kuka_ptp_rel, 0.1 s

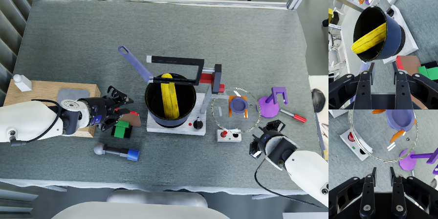R joints -29 -61 60 -106 56 -1 51, 381 -337 114, 49 -2 -87, 70 -58 41, 29. L joints -83 43 -112 -108 -70 -10 -19, 424 86 212, 42 -57 -70, -66 33 -67, 33. Camera 122 -36 988, 36 1 -93, 4 -100 0

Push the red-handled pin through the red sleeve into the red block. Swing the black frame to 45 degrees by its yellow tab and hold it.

R: PTP_REL {A1 -0.48, A2 -0.07, A3 0.11, A4 1.99, A5 0.23, A6 -1.68, A7 -1.01}
R: GRIP(30.0)
L: PTP_REL {A1 0.86, A2 0.52, A3 0.05, A4 -0.59, A5 -1.87, A6 2.31, A7 0.60}
L: GRIP(34.4)
